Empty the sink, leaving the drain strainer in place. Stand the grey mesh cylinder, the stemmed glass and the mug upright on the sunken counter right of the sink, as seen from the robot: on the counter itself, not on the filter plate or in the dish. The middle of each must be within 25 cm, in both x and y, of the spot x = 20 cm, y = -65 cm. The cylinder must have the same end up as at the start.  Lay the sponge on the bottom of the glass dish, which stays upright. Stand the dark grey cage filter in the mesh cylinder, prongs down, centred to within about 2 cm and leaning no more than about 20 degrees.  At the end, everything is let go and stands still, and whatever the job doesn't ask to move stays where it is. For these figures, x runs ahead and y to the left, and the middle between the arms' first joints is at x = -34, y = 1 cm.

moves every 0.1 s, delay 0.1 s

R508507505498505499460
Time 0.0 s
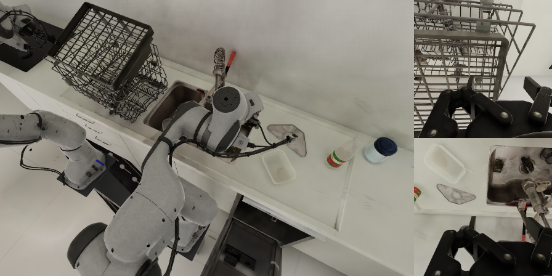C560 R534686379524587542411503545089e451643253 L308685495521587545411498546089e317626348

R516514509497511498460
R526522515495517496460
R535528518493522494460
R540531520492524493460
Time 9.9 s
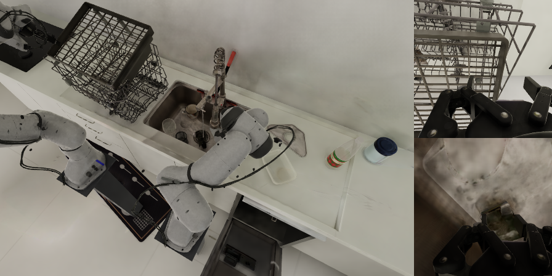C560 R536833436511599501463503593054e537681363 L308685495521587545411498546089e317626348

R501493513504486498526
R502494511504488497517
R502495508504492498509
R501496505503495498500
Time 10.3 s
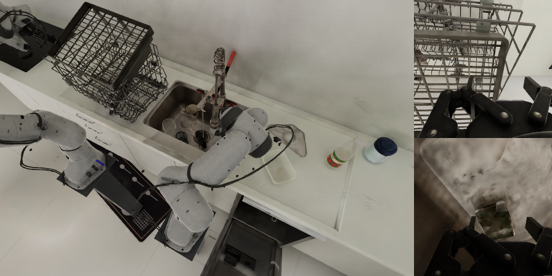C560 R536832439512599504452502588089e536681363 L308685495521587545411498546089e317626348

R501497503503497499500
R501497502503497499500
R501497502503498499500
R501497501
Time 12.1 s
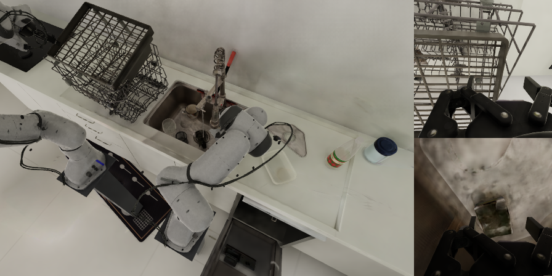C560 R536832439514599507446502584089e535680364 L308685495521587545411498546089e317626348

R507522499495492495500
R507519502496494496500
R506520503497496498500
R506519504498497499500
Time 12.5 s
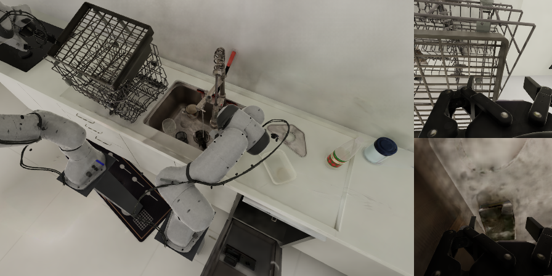C560 R537835437518598504441507581089e533681366 L308685495521587545411498546089e317626348

R505520504
R505521503
R504521504
R503521504
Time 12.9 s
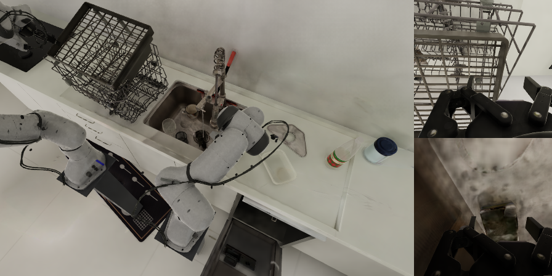C560 R538838437519598504441508580089e534683366 L308685495521587545411498546089e317626348

R503518505
R502515506
R502513506
R502511506
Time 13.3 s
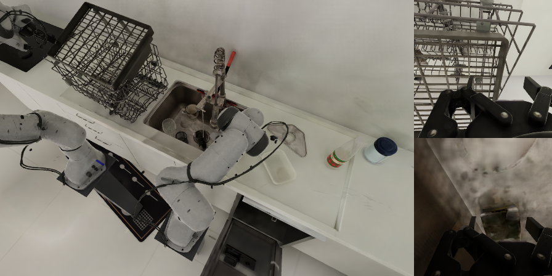C560 R538840437519598504441508580089e534685367 L308685495521587545411498546089e317626348

R502511505
R501510504
R501508502
R501504501
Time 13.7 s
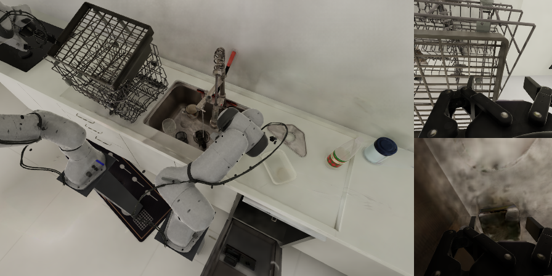C560 R539842438519598504440508579089e534687367 L308685495521587545411498546089e317626348

hold
R500498501
R499497500
R498497500
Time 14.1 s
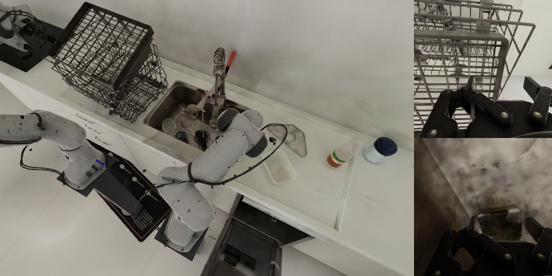C560 R539843438519598504439509579089e534689367 L308685495521587545411498546089e317626348

R499497499
R499498498
R500498498
R500498498
R500498498
R500498498
R500498498500501500460
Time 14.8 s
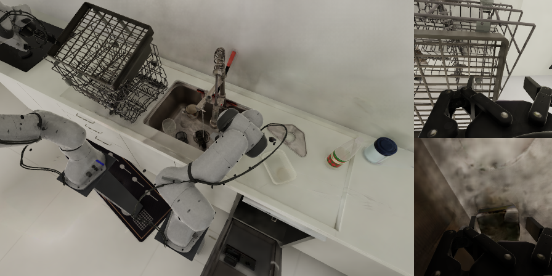C560 R539843438519598503439509579089e534689367 L308685495521587545411498546089e317626348

R500498498500501500460
R499498498500501500460
R499498498500501500460
R499499497499501500460
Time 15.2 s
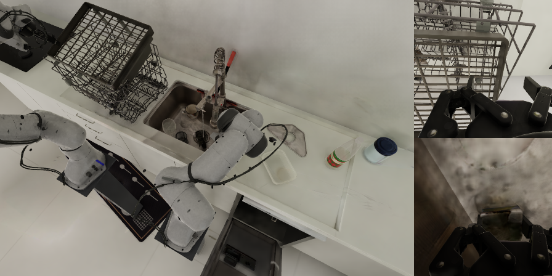C560 R539843439519598504440509579065e534689367 L308685495521587545411498546089e317626348

R500500497499501500460
R500500497499501500460
R500500497499501500460
R499500498
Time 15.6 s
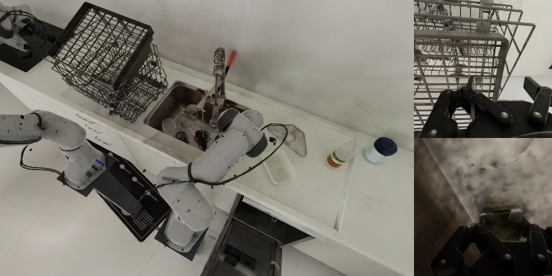C560 R539842438519598503440509579062e534689367 L308685495521587545411498546089e317626348

hold
hold
hold
R499482502502500503490
R499463504504501505490
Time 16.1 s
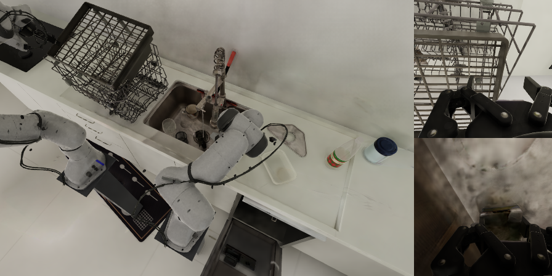C560 R539842438519598503440510579062e534688367 L308685495521587545411498546089e317626348

R500440508509502510490
R502423511513502515490
R502415511516502519490
R502414509518502520490
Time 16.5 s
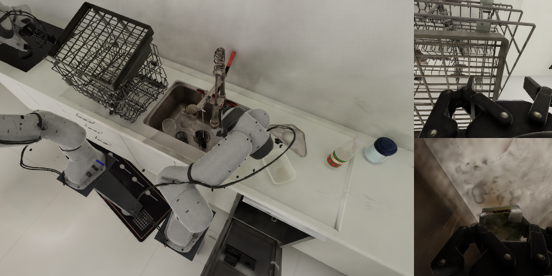C560 R538828441510599509444498583062e538679360 L308685495521587545411498546089e317626348

R501419506517502519490e524458441
R500423504517501518490e521466441
R503424499516499516490
R508421495515497514490
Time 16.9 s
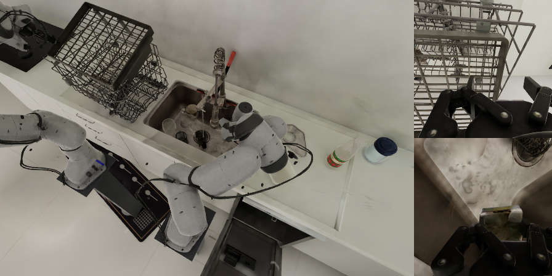C560 R539805443491597523450475583061e547668342 L308685495521587545411498546089e317626348

R517421485513495509490
R525424476510492505490e504470427
R531429467507489501490
R534433462505487497490
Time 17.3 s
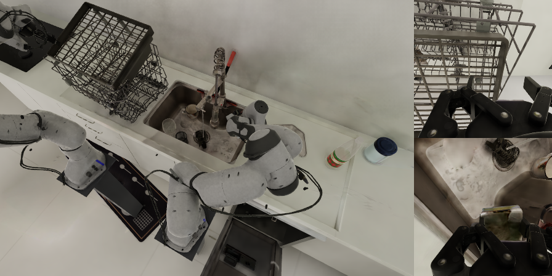C560 R543783438478592533450461577061e551661321 L308685495521587545411498546089e317626348

R537437458504486494490
R540440455503485491490
R541447456502485490490e474467453
R540453458501486489490e472468461
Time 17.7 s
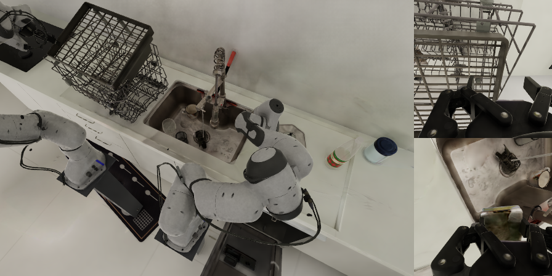C560 R551766424476592531439461569061e548653302 L308685495521587545411498546089e317626348

R538459463500487488490
R537463468500488488490
R537465471500488488490
R538466472501488488490
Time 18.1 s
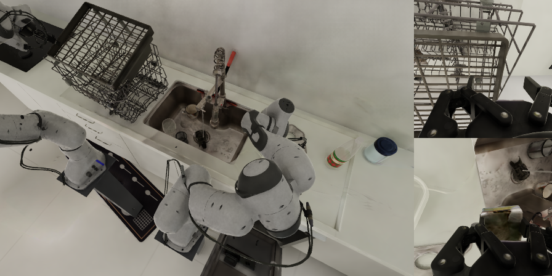C560 R558757413479594527428467561061e542647292 L308685495521587545411498546089e317626348

R539466471501488489490
R540467470501488489490
R541467470501488488490e476485479
R542468470502487488490e476487480
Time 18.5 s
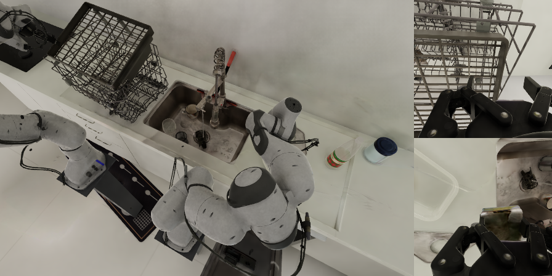C560 R565749401484596521417475550061e536643284 L308685495521587545411498546089e317626348

R543469469502486487490
R543470468502486487490
R544471468502485487490
R545473467502484487490
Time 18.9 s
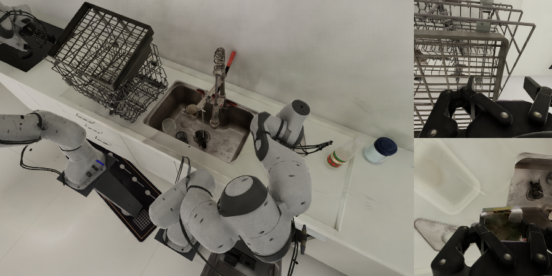C560 R572744390488598519409482538061e530640277 L308685495521587545411498546089e317626348

R547478466502481487490
R547482466502480487490
R545491469503478488490
R543498472505476489490
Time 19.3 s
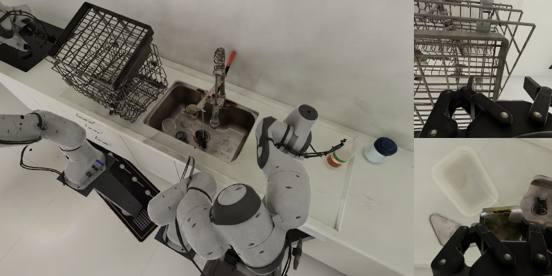C560 R580742378493599514403491521061e526640271 L308685495521587545411498546089e317626348

R539508477506476491490
R536517481506476492490e510522480
R533524485506477494490e513523484
R533528488507478494490
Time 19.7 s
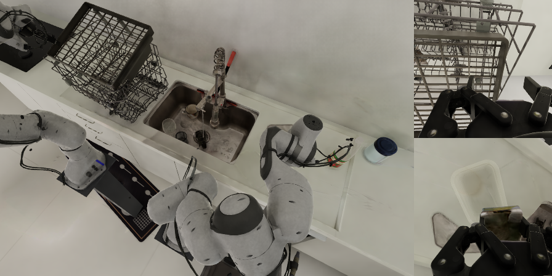C560 R585746369495599511400496499061e525642267 L308685495521587545411498546089e317626348

R531517497507485494490
R530518503508488494490
R529517507507491493490
R529518508507492493490
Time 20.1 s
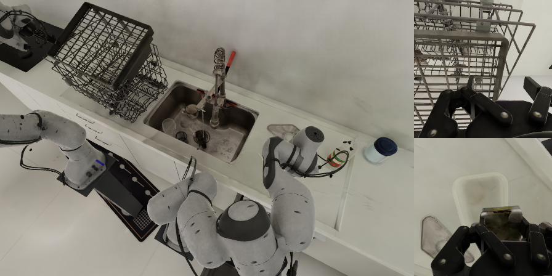C560 R587755362493599511402495481061e527646264 L308685495521587545411498546089e317626348

R528512509507495494490
R527509510507497494490
R527507511507498494490
R527507511507499494490
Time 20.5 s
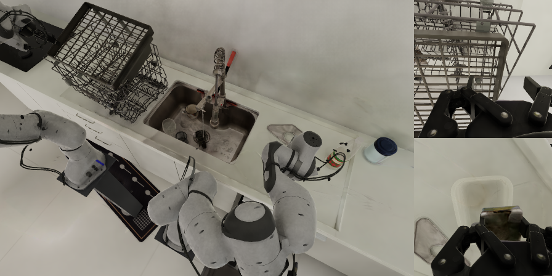C560 R587761361493599511403496475060e530649264 L308685495521587545411498546089e317626348

R526507511506500495490e510508503
R526506512506500495490e510508504
R527505511506500494490
R528504511506500494490
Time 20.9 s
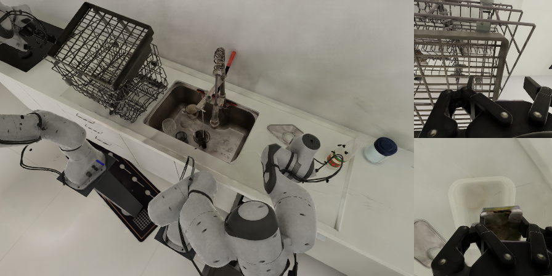C560 R587765362493599511403496475060e532650264 L308685495521587545411498546089e317626348

R528504510506500494490
R528501510505500494490
R528498510505500494490
R528496511506500494490
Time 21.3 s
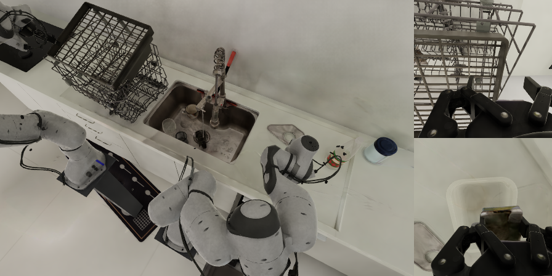C560 R587768362493599511404496474060e533651265 L308685495521587545411498546089e317626348

R529495510506501494490
R529495510506501494490
R529495510506501494490
R524496508505500495490
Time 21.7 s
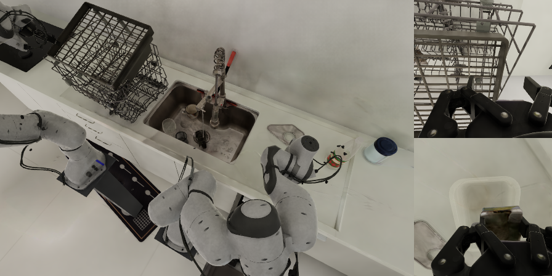C560 R589768362495599513403498474060e533651265 L308685495521587545411498546089e317626348

R516498506503500497490
R508499505
R502500503
hold
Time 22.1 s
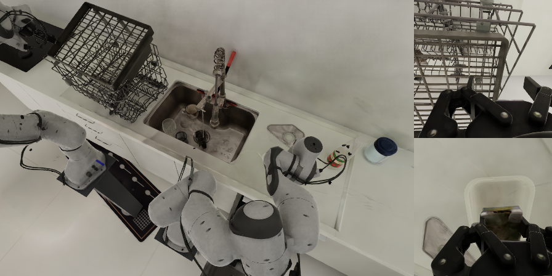C560 R594767364498599516403502475060e534652265 L308685495521587545411498546089e317626348

hold
R499500498
R499500498
R499500498
R499500498
R499500498
R499500498
R499500498
R499500498
R500507497
R501514497
R501522498
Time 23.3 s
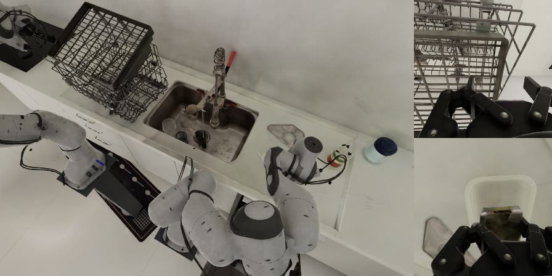C560 R594767364498599516403502474060e535653265 L308685495521587545411498546089e317626348

R500526501
R499525504
R500517506
R501514507
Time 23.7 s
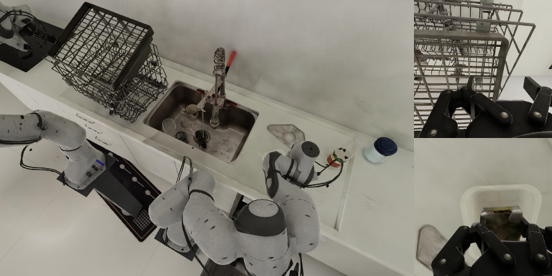C560 R594774362498599515404503473060e536654266 L308685495521587545411498546089e317626348

R502512507
R503512506
R503512507
R503511507501503501490e508506506
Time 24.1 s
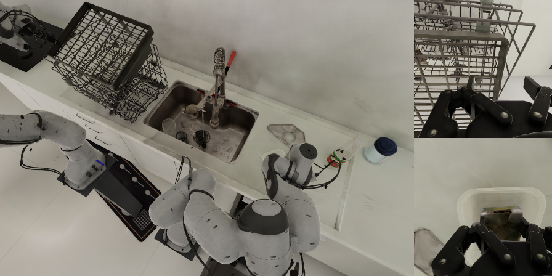C560 R594778362498599515404503472060e538656267 L308685495521587545411498546089e317626348

R503511507501503501490e508506506
R503511507
R502508507
R502505506
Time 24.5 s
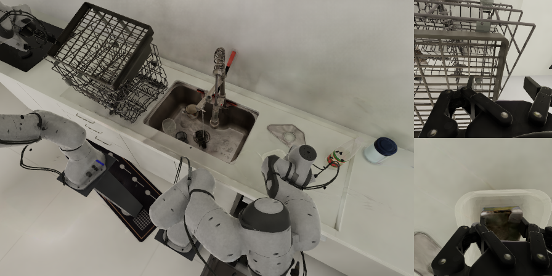C560 R594781362498599515404502473060e539657268 L308685495521587545411498546089e317626348

R502502506
R503502506
R502502506
R502502506
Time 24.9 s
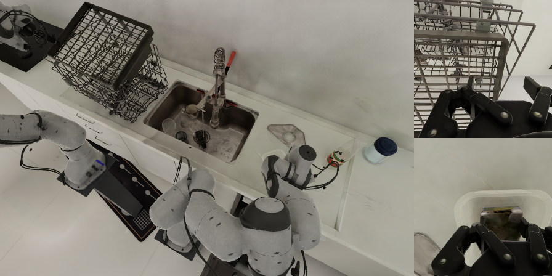C560 R594782362498599515404502473059e540657268 L308685495521587545411498546089e317626348

R502502505
R501501504
R501501502
hold
